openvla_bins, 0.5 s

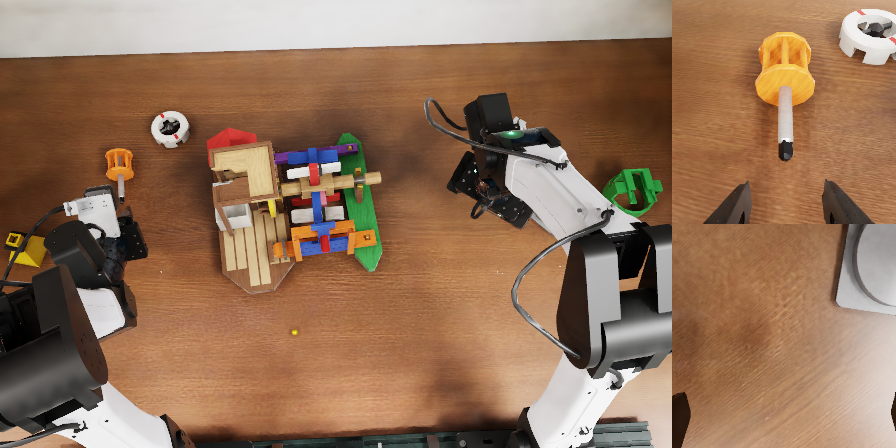R 264 -42 925, 25 20 95, 81 50 -32, 94. L -367 -15 936, -17 -59 79, 98 -18 8, 35. Camera 914, 0 -37 -93

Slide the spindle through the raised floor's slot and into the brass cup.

151 129 131 156 177 171 254 128 128 128 128 128 128 96
